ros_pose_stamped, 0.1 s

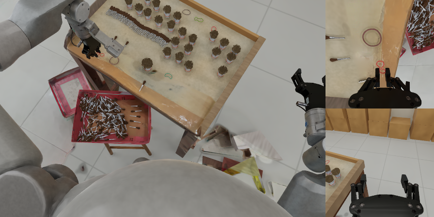R 568 -231 199, 95 15 -27, 16 -99 1, 69. L 439 475 46, 5 4 -100, -100 8 -5, 11. Camera 114 41 791, 29 13 -95, 42 -91 0
right_pose: {position: {x: 0.5676, y: -0.2310, z: 0.1988}, orientation: {x: -0.794, y: -0.066, z: -0.603, w: 0.046}}
right_gripper: {position: 0.0694}
left_pose: {position: {x: 0.4393, y: 0.4746, z: 0.0462}, orientation: {x: -0.677, y: 0.735, z: -0.004, w: 0.032}}
left_gripper: {position: 0.0113}

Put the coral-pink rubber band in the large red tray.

left_pose: {position: {x: 0.4073, y: 0.4601, z: 0.0443}, orientation: {x: -0.704, y: 0.710, z: -0.034, w: 0.014}}
left_gripper: {position: 0.0060}
